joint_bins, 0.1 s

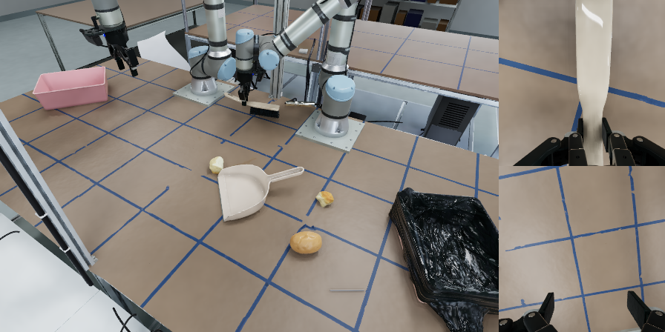R joints 85 -88 89 -88 -90 5, 505 -286 315, -6 1 -100, -18 -98 0, 87. L joints -150 -91 -131 -47 91 -166, 89 -41 73, 0 0 -100, 96 27 0, 26. Camera 1158 643 763, -64 -40 -65, -53 85 0

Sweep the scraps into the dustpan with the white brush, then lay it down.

128 128 128 128 128 128 255 128 130 130 125 128 128 0
